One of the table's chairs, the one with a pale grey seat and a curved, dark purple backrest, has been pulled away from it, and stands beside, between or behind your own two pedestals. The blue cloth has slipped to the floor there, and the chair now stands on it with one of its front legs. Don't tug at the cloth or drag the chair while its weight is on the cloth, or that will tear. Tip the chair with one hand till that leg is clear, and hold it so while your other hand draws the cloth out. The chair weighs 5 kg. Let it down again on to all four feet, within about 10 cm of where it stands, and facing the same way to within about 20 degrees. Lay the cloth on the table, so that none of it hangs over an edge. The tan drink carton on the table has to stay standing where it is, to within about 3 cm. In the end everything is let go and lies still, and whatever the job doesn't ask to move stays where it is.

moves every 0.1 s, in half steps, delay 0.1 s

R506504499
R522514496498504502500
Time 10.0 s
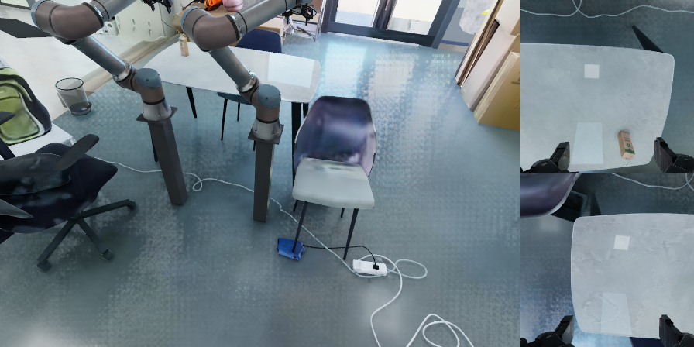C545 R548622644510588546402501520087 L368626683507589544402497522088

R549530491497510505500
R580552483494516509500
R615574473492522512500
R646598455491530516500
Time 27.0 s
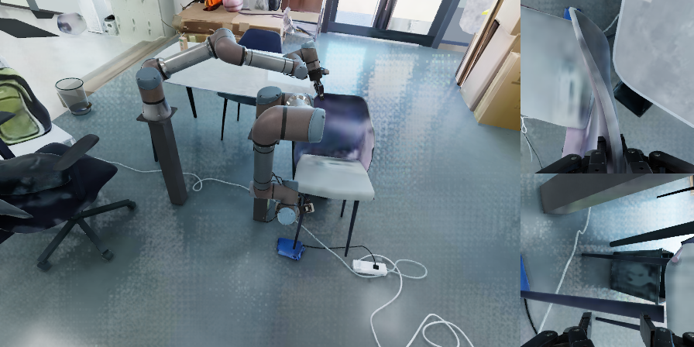C545 R559810489532567567525426562053 L598722634537586464494541591014

R459740410483492509500
R467696431487494506500
R464726435485492509500
R462746446483492509500
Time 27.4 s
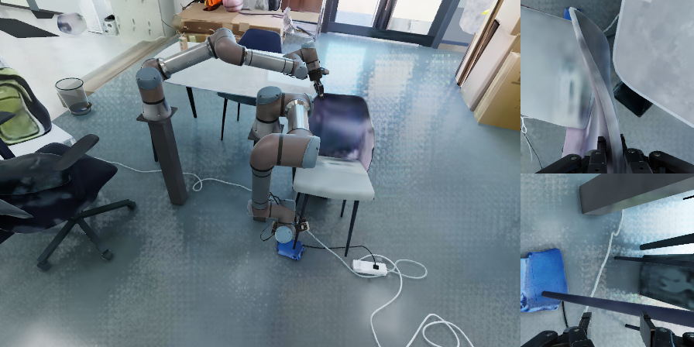C545 R555832480529571564525430567053 L598722634537586464494541591014

R468700461487494508500
R466718470485494509500
R467722484485494509500
R466730494485492509500
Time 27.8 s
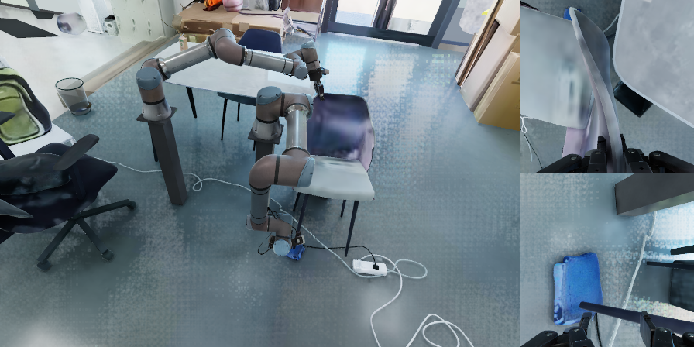C545 R551862474524577560526436572053 L598722634537586464494541591014

R468718504485492509500
R474688511487494508500
R480640514491496506500
R488590510492498503500
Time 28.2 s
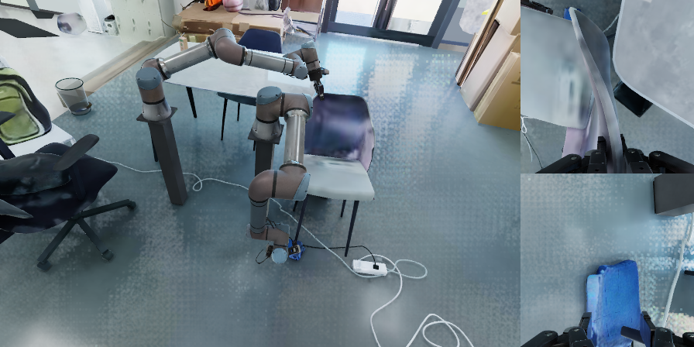C545 R547887475520581556526441576053 L598722634537586464494541591014

R493552507
R495526505
R496512503
R498506500
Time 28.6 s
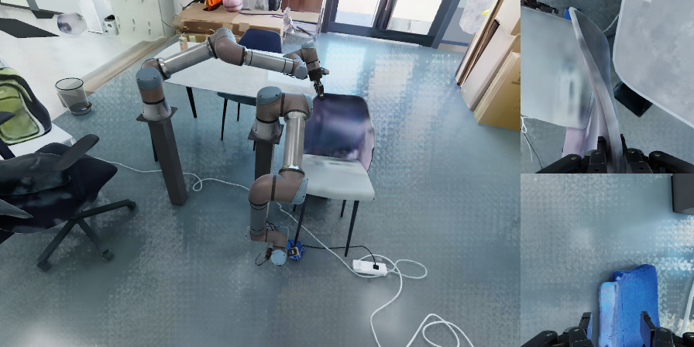C545 R547893476519582554526443578053 L598722634537586464494541591014

hold
hold
hold
hold
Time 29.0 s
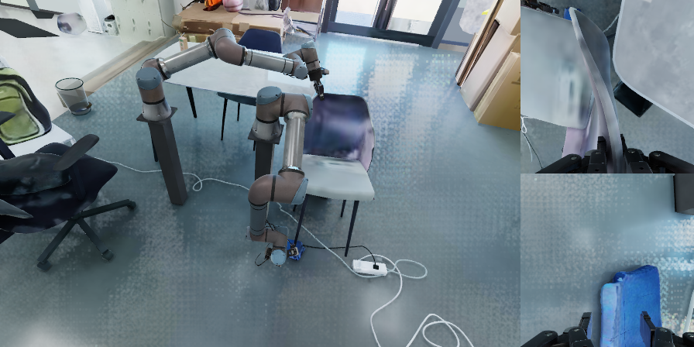C545 R547894476519582554526443578053 L598722634537586464494541591014

hold
R503506508
R507516515502498502500
R510524521
R513532528
R514536530
R514538530
R513536528
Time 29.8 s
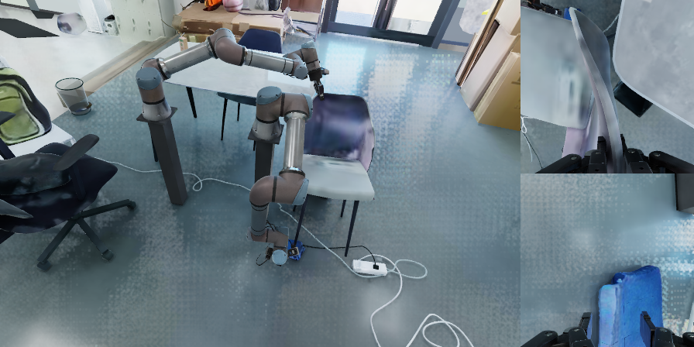C545 R548898479518582555526442577053 L598722634537586464494541591014

R511532524
R510528523
R508524519
R507522517
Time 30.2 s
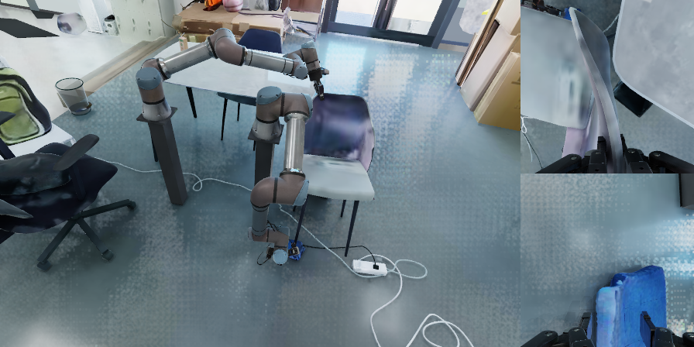C545 R549901482518582555526442577053 L598722634537586464494541591014

R506516511500498500460
R503510508500498500460
R503506506500498500460
R503504504
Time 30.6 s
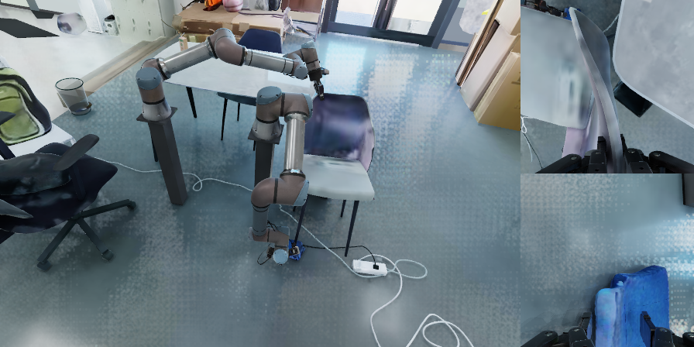C545 R549903483517582555526442578045 L598722634537586464494541591014

R503502504500500500460
R502502502500500500470
R500502502500500500485
R500500502500500500487
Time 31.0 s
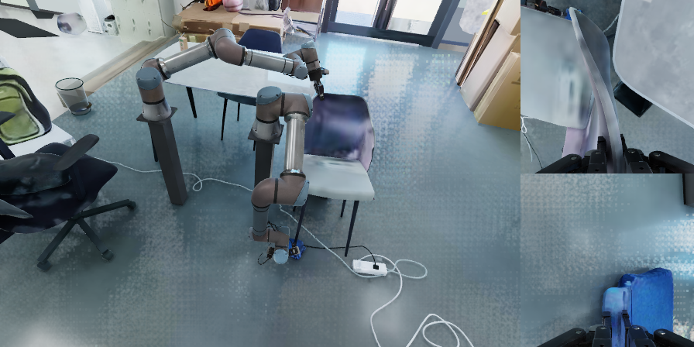C545 R550903483517582555525442578010 L598722634537586464494541591014

R500500500500500500490
R500500500500500500490
R500500500500500500490
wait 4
R496498489496500501490
R492496477492500501490
R490494465489500504490
R485492454485500505490
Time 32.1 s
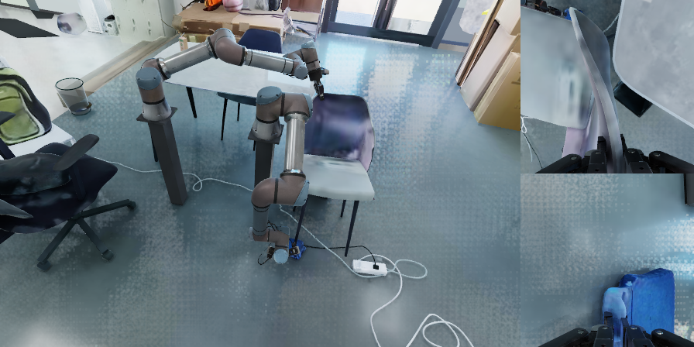C545 R549903483517583554525444579009 L598722634537586464494541591014

R485492452485500505490
R485492452485500505490
R485492452483500505490
R483492450483500505490
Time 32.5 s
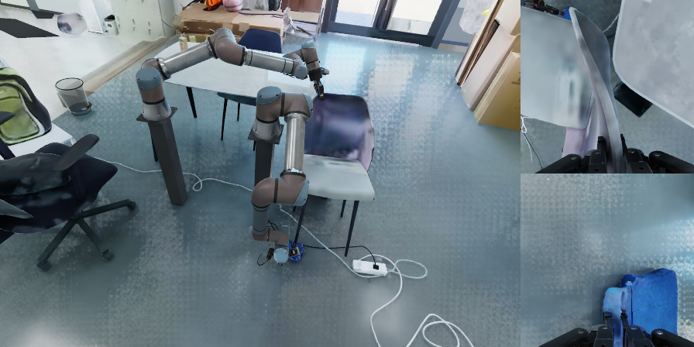C545 R548903477515586549526449582009 L598722634537586464494541591014

R482492448483500505490
R483492452485500505490
R483492452487500504490
R485492452489500504490
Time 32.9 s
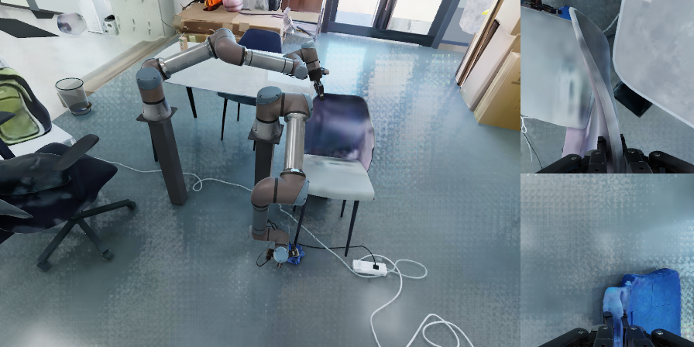C545 R546902472513589543527455585009 L598722634537586464494541591014

R485490450491500504490
R484490448491500504490
R485492452492500503490
R480464437494500501490
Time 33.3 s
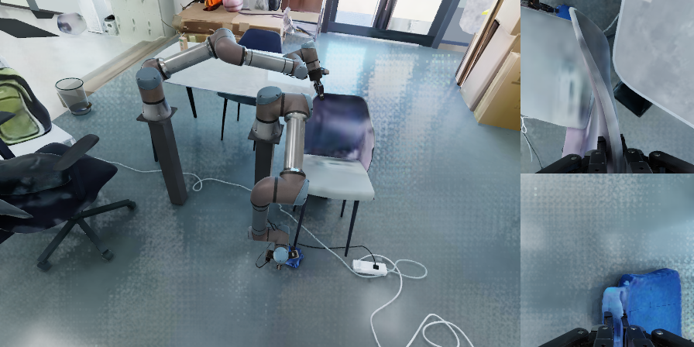C545 R545901467512591539528459587009 L598722634537586464494541591014

R474436423
R473394420
R474362425
R479336441
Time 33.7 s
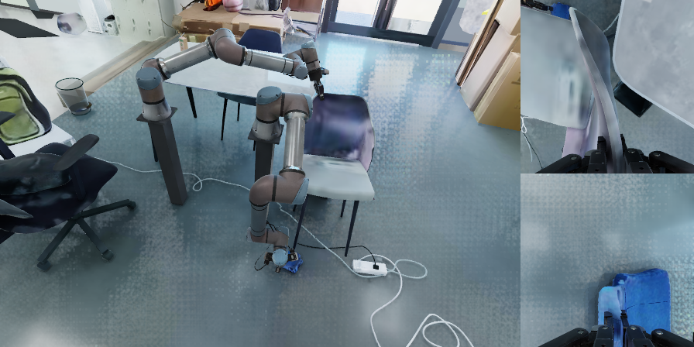C545 R542893459512592538528460587009 L598722634537586464494541591014

R486366458
R489356472
R495350485
R499334494
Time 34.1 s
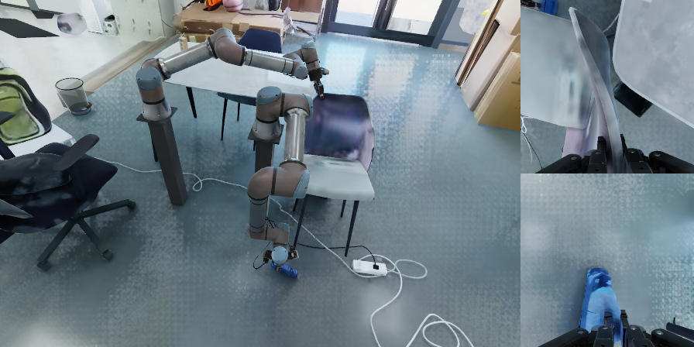C545 R540876454512592538528460587009 L598722634537586464494541591014

R502322502
R503360504
R503356508498498500490
R506352513
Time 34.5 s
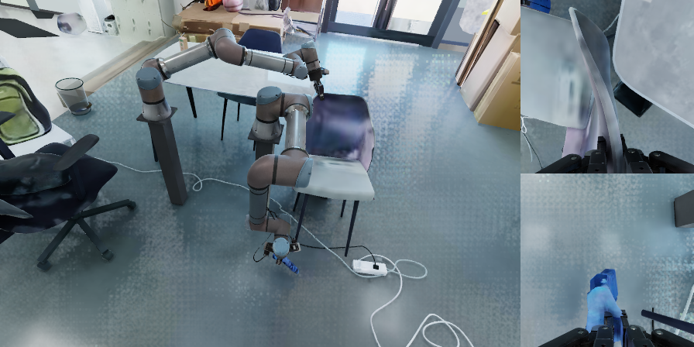C545 R541857455512592538528460587009 L598722634537586464494541591014

R507336517
R506324523
R506362519
R504358524
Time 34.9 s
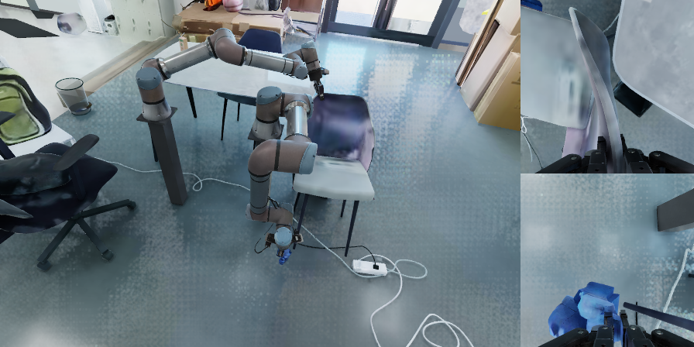C545 R541837457512592538527461588009 L598722634537586464494541591014

R505354528
R506338531
R507326537
R506318542
